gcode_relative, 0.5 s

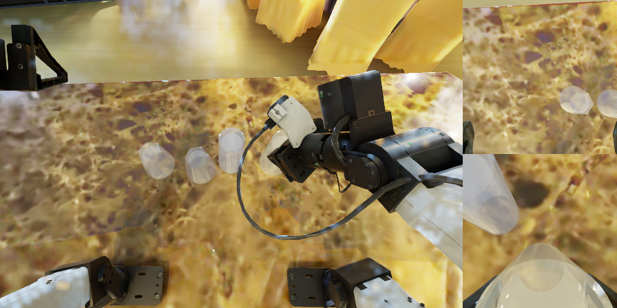R 262 -113 133, 43 35 -83, 70 -71 6, 58. L 280 273 317, 48 -1 -88, 0 -100 1, 98. Camera 68 -8 544, 40 0 -92, 1 -100 1

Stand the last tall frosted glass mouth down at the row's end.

T1 G91 G1 X0.2 Y-0.1 Z-12.6 A-0.8 B2.5 C-0.1 S52.3
T2 G91 G1 X-0.6 Y-0.1 Z-0.1 A0.2 B0.0 C0.0 S98.2
